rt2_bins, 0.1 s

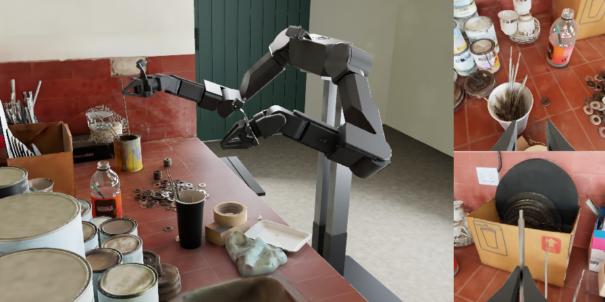R 785 -286 330, 93 34 -10, 34 -94 -3, 3. L 625 344 300, 85 -27 -46, -31 -95 -1, 23. Base. Camera 1147 1648 792, -35 -87 -34, -93 38 0

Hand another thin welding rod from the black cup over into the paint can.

0 129 126 127 128 129 127 255 128 130 127 128 127 129 194 128 128 128
